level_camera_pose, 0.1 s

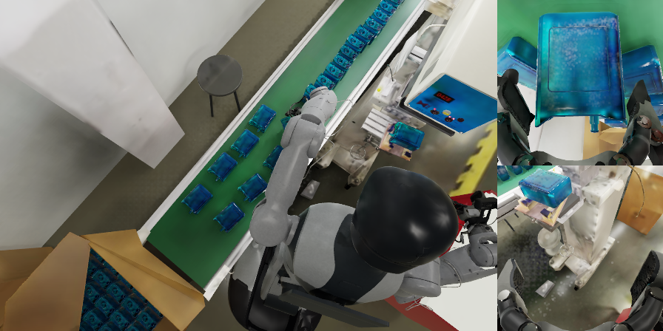R 835 1050 154, -6 28 96, 100 -1 7, 121. L 210 1174 484, -30 95 -1, 31 9 -94, 103. Camera 1290, 0 97 24, 100 0 0
R709763289494528596600499507121 L553793371470595499531509406103

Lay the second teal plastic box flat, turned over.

L553793370475597501554515417062
